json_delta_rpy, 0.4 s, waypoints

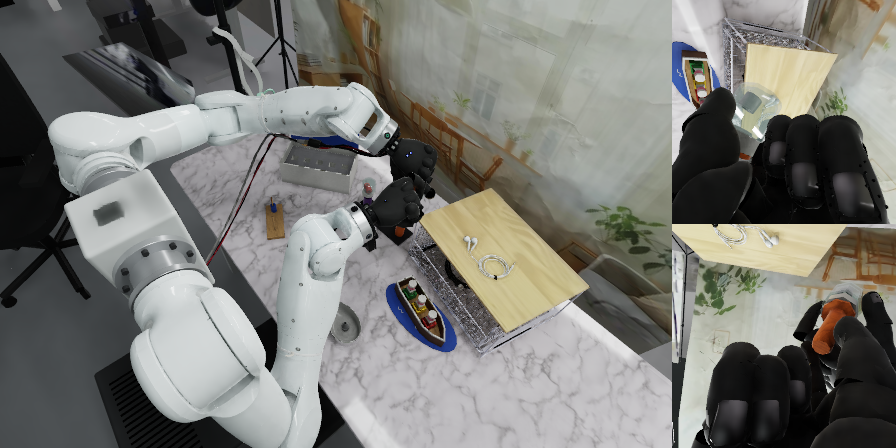R 480 -123 374, 74 39 -55, -67 51 -54, 29, tips 0 -124 193, 17 -152 190, 11 -119 114, 15 -111 103, 21 -115 96. L 543 -88 329, 13 -3 -99, 60 -80 10, 39, tips -31 130 203, -27 173 203, -11 118 119, -7 114 105, 2 117 92. Camera 42 -428 964, 37 47 -80, 79 -61 0

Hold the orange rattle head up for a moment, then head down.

{"right": {"position": {"x": -1.8, "y": 2.7, "z": 0.2}, "rotation": {"roll": -0.9, "pitch": -1.3, "yaw": -1.9}, "grip": 0.00, "thumb": {"thumb_x": 5.6, "thumb_y": -4.2, "thumb_z": -1.9}, "index": {"index_x": 2.3, "index_y": 8.5, "index_z": -7.4}, "ring": {"ring_x": -0.2, "ring_y": -0.1, "ring_z": -0.2}, "little": {"little_x": -0.1, "little_y": 0.0, "little_z": -0.1}}, "left": {"position": {"x": -0.5, "y": -0.6, "z": 0.1}, "rotation": {"roll": -0.1, "pitch": 0.0, "yaw": -0.1}, "grip": 0.00, "thumb": {"thumb_x": -0.1, "thumb_y": -0.1, "thumb_z": 0.0}, "index": {"index_x": -0.1, "index_y": 0.2, "index_z": 0.0}, "little": {"little_x": -0.1, "little_y": 0.1, "little_z": -0.1}}}
